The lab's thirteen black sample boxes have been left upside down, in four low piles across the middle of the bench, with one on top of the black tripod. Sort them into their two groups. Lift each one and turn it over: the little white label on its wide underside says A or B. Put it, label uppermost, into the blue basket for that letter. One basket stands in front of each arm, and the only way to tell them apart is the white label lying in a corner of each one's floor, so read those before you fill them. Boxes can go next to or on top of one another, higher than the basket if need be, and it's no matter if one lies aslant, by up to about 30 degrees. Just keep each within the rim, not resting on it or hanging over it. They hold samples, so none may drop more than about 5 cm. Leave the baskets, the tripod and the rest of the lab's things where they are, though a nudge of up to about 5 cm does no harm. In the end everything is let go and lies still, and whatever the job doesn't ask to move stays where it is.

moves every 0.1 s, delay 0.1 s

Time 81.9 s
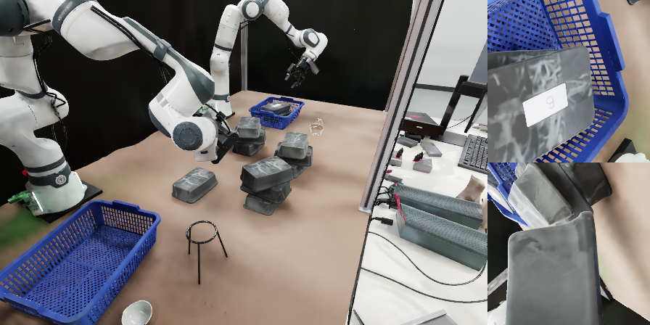C531 R474593470511535593431570482050e371498424 L571605661440572465438430463078e508500670

R509484516502521518490
R509484516502521518490
R509484517503521518490
R510484517503521518490
R510483517504521517490
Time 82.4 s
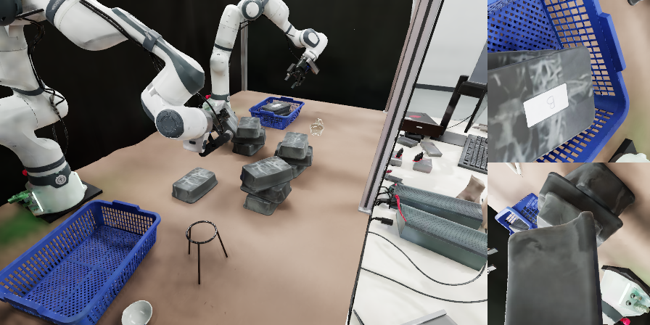C531 R478589475529536589416554506050e364494430 L571605662440572465438430463078e508500670

R510483517505521517490
R510482517506521517490
R510482516507520516490
R510482517508520516490
R510481517508520515490
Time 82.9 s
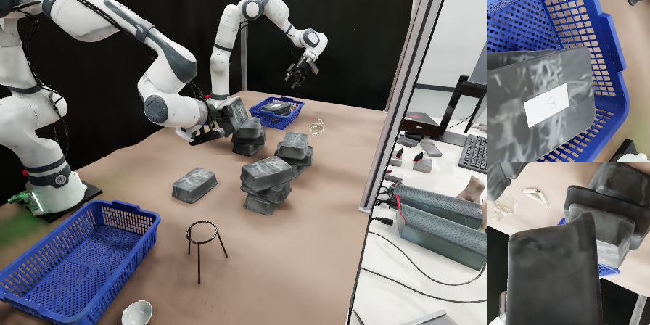C531 R484585480547537580413533536050e356491435 L571605662440572465438430463078e508500670

R511481517509520515490
R511480518509520515490
R510481517510519513490
R509482516509517511490
R508483515508514510490
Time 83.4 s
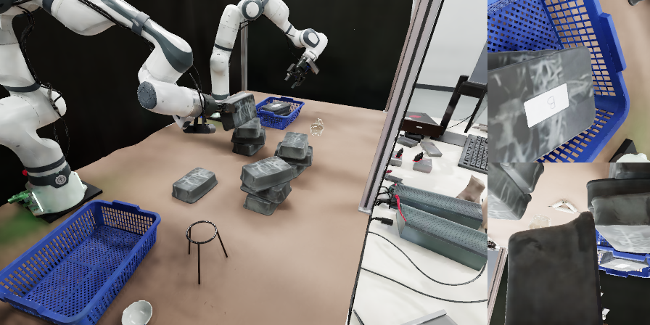C531 R488581484561538570421515560050e352490439 L571605662440572465438430463078e508500670

R505486512506509507490
R506485511506508506490
R508485511506508505490
R509484512507509505490
R510483514507510505490
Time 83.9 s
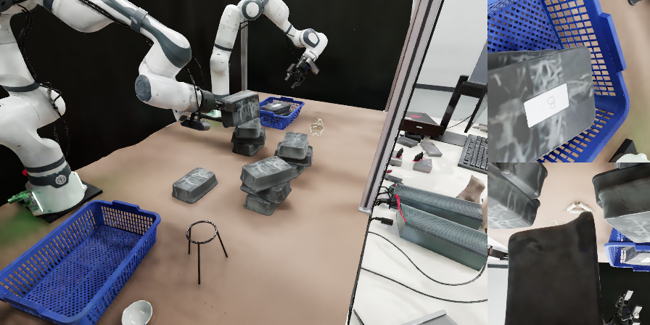C531 R488581484565539565428506569050e350489440 L571605662440572465438430463078e508500670

R509482514506508504490
R509483513505505503490
R508483511504502501490
R509484509503501500490
R509485508
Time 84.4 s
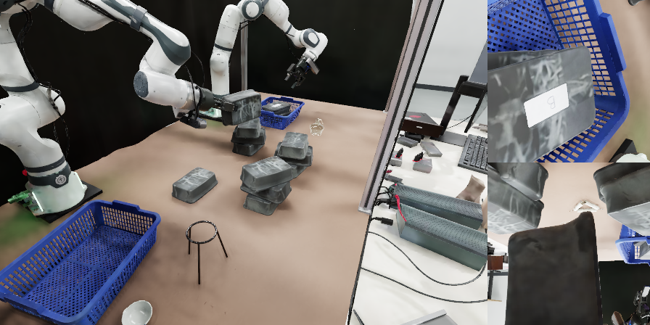C531 R489580486568539562432502573050e350489441 L571605662440572465438430463078e508500670

R509485508
R507487508
R505492506
R503497503
hold
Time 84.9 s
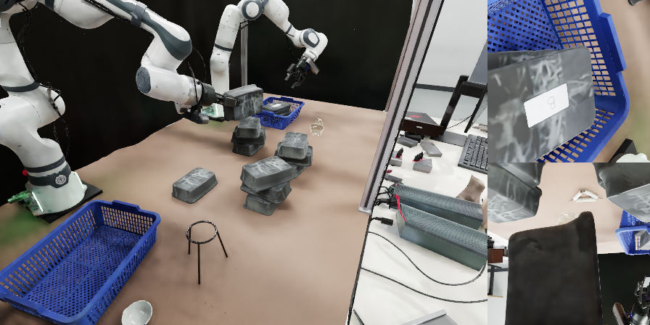C531 R491576489568538563432500573050e349489442 L571605662440572465438430463078e508500670

R501502498
R501502497
R500502499
R500502500
R499502501
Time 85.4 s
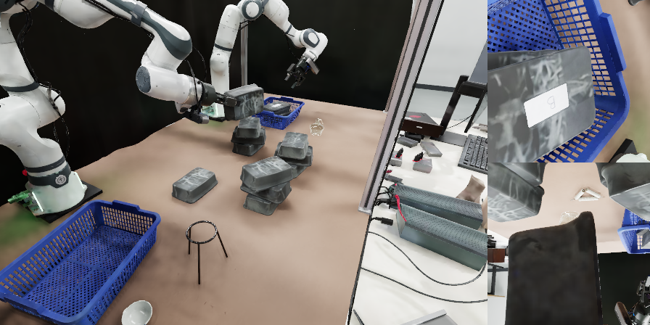C531 R491576488568538563432500574050e350489442 L571605661440572465438430464078e508500669

R499502501
R499502501
R499502501
R500502501
R500502500 L501500496e499499499
R500502500 L503498483498500498500e496497496
R500502500 L505496463496499495500e491494492
R500502500 L505492440495498493500e483489487
L503487418493497491500e475485483
L497480399492495490500e466481480
L490474384491493490500e458479480
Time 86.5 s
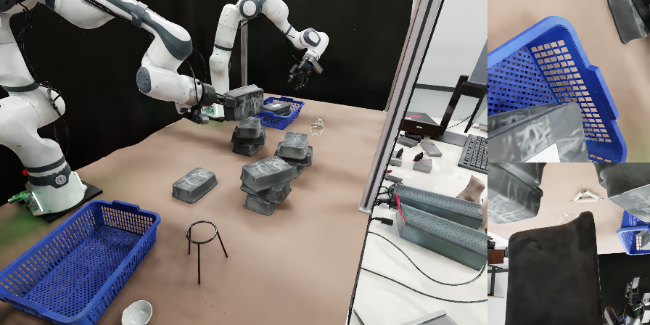C531 R491576488568538563432500574050e350489442 L575602638448573456432433469078e503497666

L480468375489491491500e451478483
L469463371487489492500e445478487
L456460372486488494500e440479494
L444458377486486497500e437481501
L432456387486484500500e435484510
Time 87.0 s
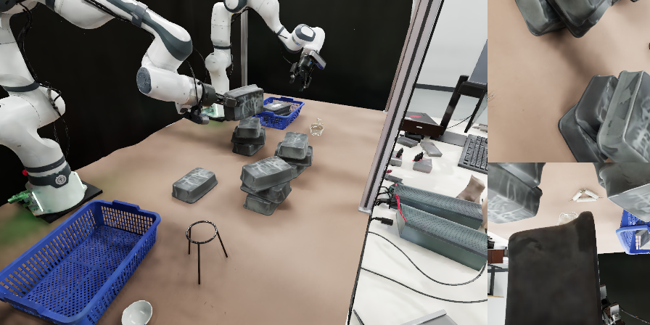C531 R491576488568538563432500574050e350489442 L562587580464566434429435474078e485490661

L423457400486482504500e434487519
L415460416487481507500e436490528
L409465433488481511500e440494536
L407472451490481514500e445498544
L408479469493482516500e452503550
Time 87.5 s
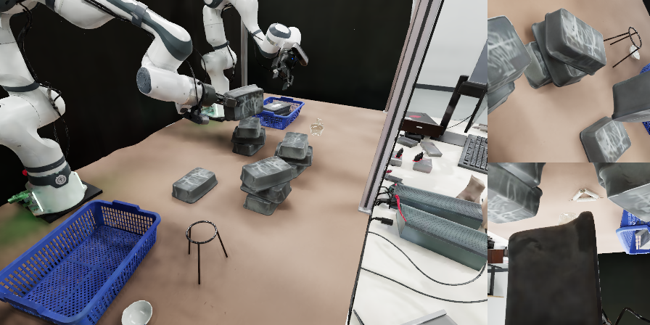C531 R491576488568538563432500574050e350489442 L534575548475551418441425472078e467487667

L411487485495482518500e460506555
L416494499497483519500e468510558
L422501510499484520500e476513559
L429507519500485520500e484515558
L437510524501487519500e490516555
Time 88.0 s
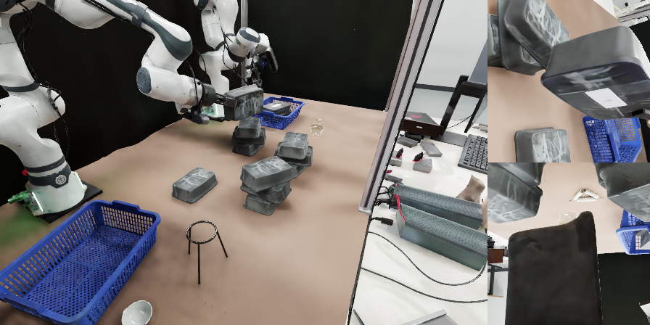C531 R491576488568538563432500573050e350489442 L503578546484544411468413463078e457489684

L445511526502489517500e495517551
L454510525502490515500e498517545
L463507522502492513500e500515538
L471503517501494510500e500513531
L481496510500496507500e499510523
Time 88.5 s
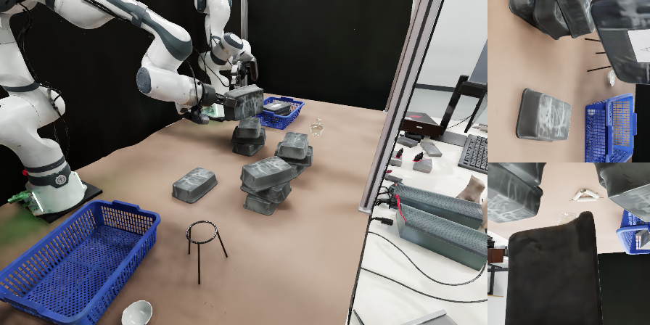C531 R491576488568538563432500574050e350489442 L487587557487546412489411455078e456494698

L489490502498498504500e498507515
L493486497498499503500
L496485494497499502500
L496485494
L496485494
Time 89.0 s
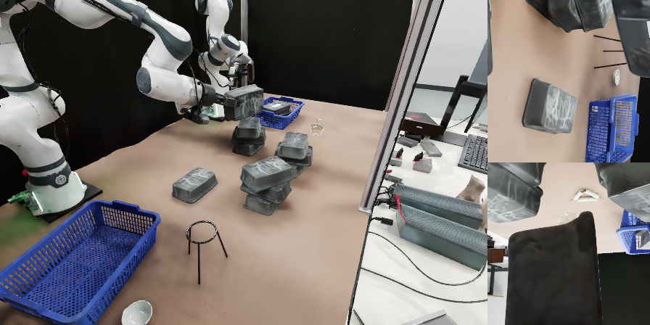C531 R491576488568538563432500574050e350489442 L485588559487547412493412454078e457495702

L496485494
L496486494
L497489495
L499493496
L500497497
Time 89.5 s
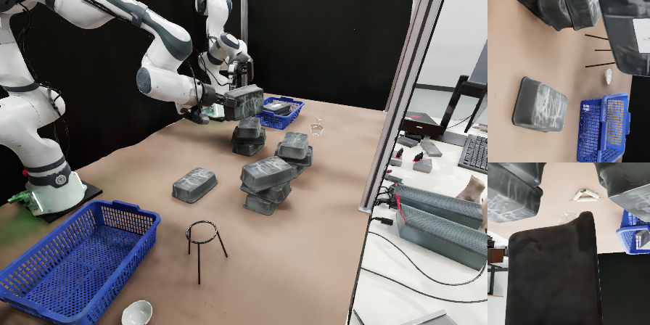C531 R491576488568538563432500574050e350489442 L484585558487544411494410456078e456496703

hold
L501502499
L501502499
L501503500
L501503500
L501503500
L501503500
L501503500
L501503500
L501503499
R490501489503498504490 L503505501501501500510
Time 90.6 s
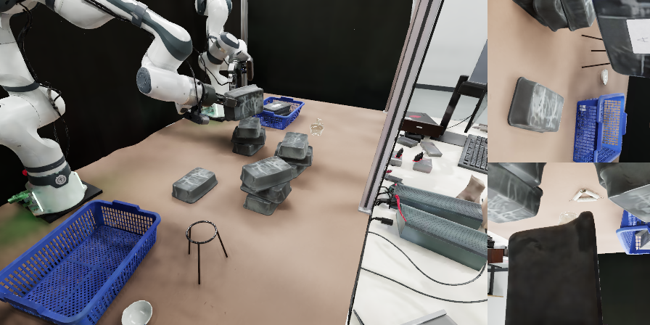C531 R491576488568538563432500573050e350489441 L484584557487544411494410457078e456496703

R481502477505497507490 L505508502501502500510
R474502467507497509490 L508510503501503500510
R468500460508497510490 L509512504500504499500
R464497458508497511490 L509512504500506499500
R463495461508498511490 L509512504499506499500e510496493
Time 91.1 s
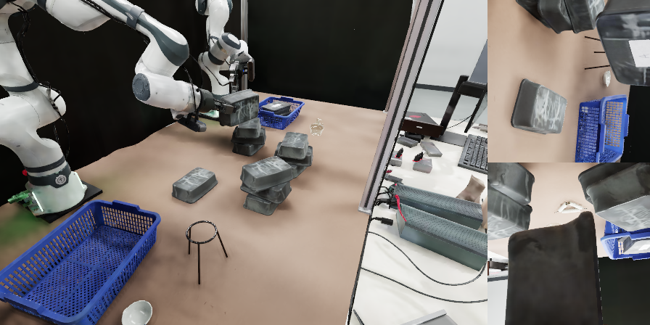C531 R485579477560539570427489568050e348489439 L486586558486544411494410456088e457496702

R462494462508498512490 L510512505499506499500e510496493
R462495464507498512490 L509513505499507499500
R464496465507498512490 L506513505499507499500
R465496464506498512490 L505513505499507499500
R466496464506498513490 L506513505499507499500
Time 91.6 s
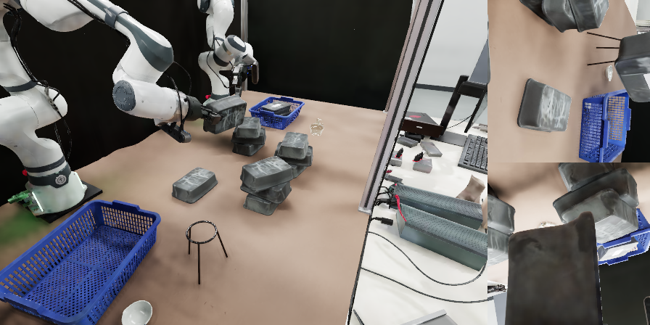C531 R472580461548541577426472561050e343488437 L490589560482544412493410457088e460494700

R467496464506498513490 L507512505499507499500
R468496464506498513490 L508512506499507498500
R468496464505498513490 L508512506499506498500
R470496465504498512490 L508511506499506499500
R472495465504498512490 L508511505498506499500
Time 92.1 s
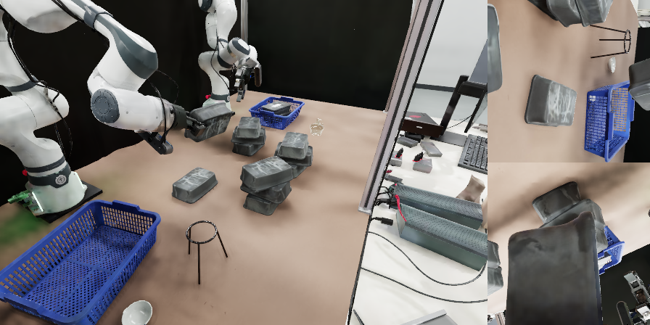C531 R459582447537543582428457555050e341488434 L492593561478543413491410458088e462493697

R474495464504498513490 L509511505498507499500
R477495464504498513490 L509511505498507499500
R479496462503498513490 L510511505499506499500e510494484
R481498461503498513490 L511511504499506499500
R482500461503497513490 L510510504499506499500
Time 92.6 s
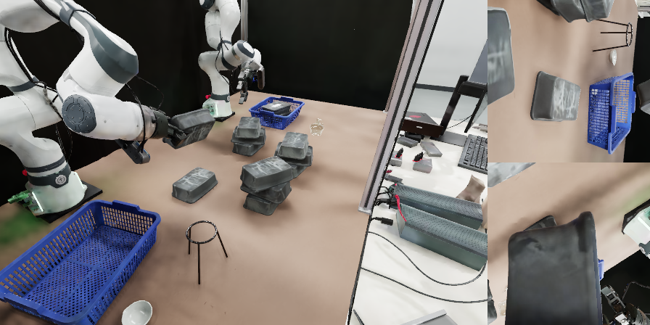C531 R447581435528545585433446550050e341488431 L495596563475542413490409459088e464492694

R483502461503497514490 L509510503499507499500
R482503460503497514490 L508511504499507499500
R483503460502497514490 L509511504499507499500
R483502459502497514490 L509511505499507499500
R482502459501497514490 L510511505498506499500
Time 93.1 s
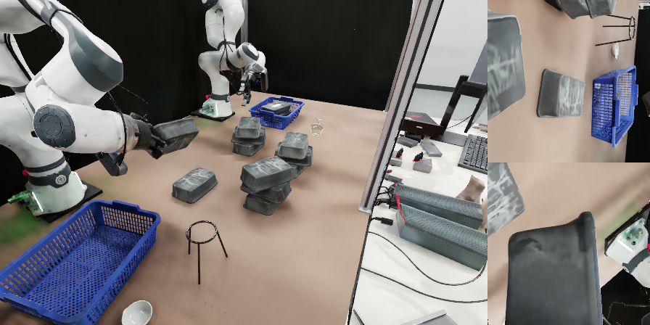C531 R436583421516547587440435546050e345489425 L498599564471542414488409460088e467490689

R483501460501497514490 L509511506498506499500
R482502459500497514490 L509511506498507499500
R482502458500497514490 L509511507499507499500
R482502459500497514490 L509511506499507499500
R482502459500497513490 L509511507499507499500
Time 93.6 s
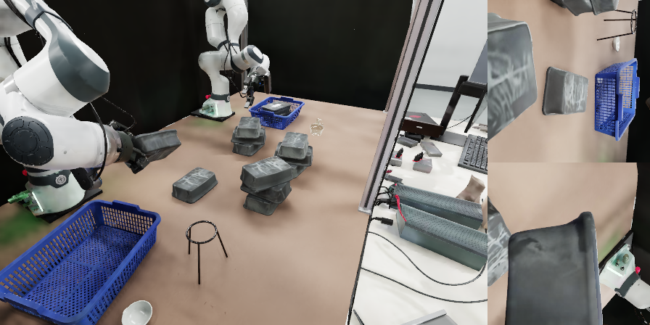C531 R424584405503549587450425544050e350492418 L501602565467541415486409461088e470489683

R481502458499497514490 L508511507499507499500
R482502459499497513490 L508511507499506500500
R481502458499497513490 L508511508498506500500
R481502457498497513490 L508511508498507500500
R481503458498497513490 L508511509498507500500
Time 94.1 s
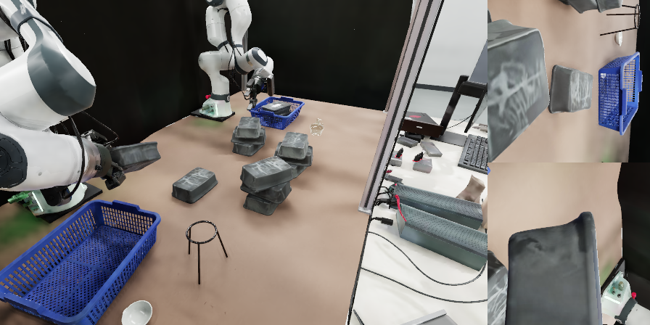C531 R414586393492550586459420543050e354494412 L504605566464540416485409463088e473488677

R481503458497497513490 L508511509499507500500
R481503458497497513490 L508511509499507499500
R482502458497498513490 L507510509499507499500
R482504458497498513490 L507510509498507500500
R481506457496498512490 L507511510498507500500
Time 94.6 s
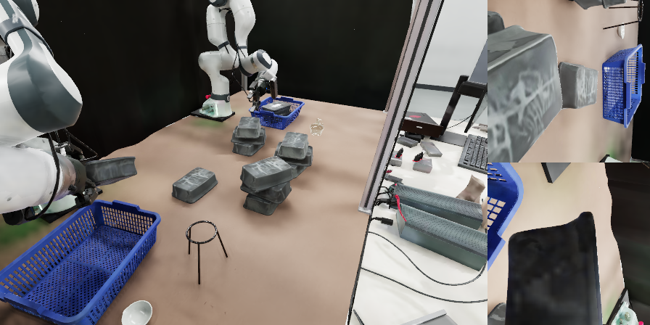C531 R404587378481552583470416545050e358498405 L507608567461540417483408464088e476488670

R483508460496498511490 L507511510498507500500
R485516464497498510490 L508512511499507500500
R487524467497498509490 L508512511499508501500
R491524474498498507490 L506510510499507501500
R496532480498498505490 L507511511498507500500
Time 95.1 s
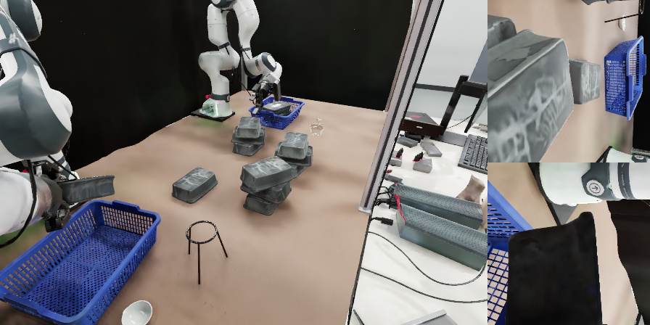C531 R395593366472553580480415548050e362503399 L511611569457539419482408465088e480489661

R499539484498499503490 L508512512498508500500
R502541488 L515520516498511501500
R503540491 L523527520498514502500
R503537494 L528534522498515502500
R503539496 L521543512499516502500
